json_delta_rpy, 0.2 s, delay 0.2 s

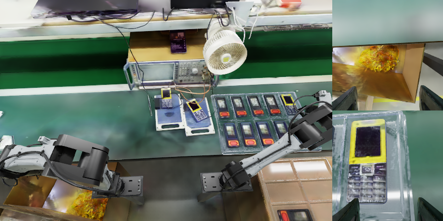R 302 -674 57, 64 4 -77, -2 -100 -6, 58. L 77 448 105, 26 -1 -97, -4 -100 0, 62. Camera -129 16 842, 51 -1 -86, -4 -100 -2

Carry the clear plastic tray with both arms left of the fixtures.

{"right": {"position": {"x": 0.0, "y": 0.8, "z": -0.1}, "rotation": {"roll": 0.3, "pitch": 0.4, "yaw": 0.0}, "grip": 0.59}, "left": {"position": {"x": 22.8, "y": -15.1, "z": 9.3}, "rotation": {"roll": -0.2, "pitch": -0.6, "yaw": -0.3}}}
